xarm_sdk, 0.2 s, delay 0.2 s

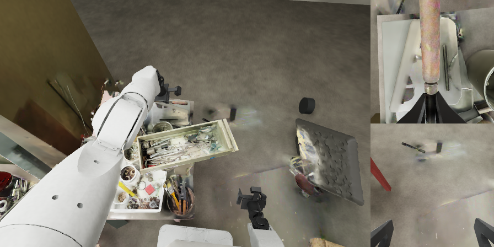R 367 -242 19, 81 -1 -59, 1 -100 3, 89. L 760 227 218, 8 -24 -97, -100 -1 -8, 11. Base. Head 6 59. Camera 155 64 1025, 51 5 -86, 10 -100 -1
right.set_servo_cartesian([366.9, -242.4, 19.0, 177.1, -53.8, 2.7])
right.set_gripper_position(844)
left.set_servo_cartesian([760.0, 227.5, 217.5, -175.2, -14.0, -90.9])
left.set_gripper_position(101)
base.move(0.0, 0.0, 0.0)
head.move(5.6, 58.8)

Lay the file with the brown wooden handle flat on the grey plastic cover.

right.set_servo_cartesian([370.7, -244.0, 17.2, 177.0, -54.1, 2.8])
left.set_servo_cartesian([767.5, 227.8, 200.9, -175.4, -14.2, -91.1])
left.set_gripper_position(0)
base.move(-0.1, 0.1, 0.0)
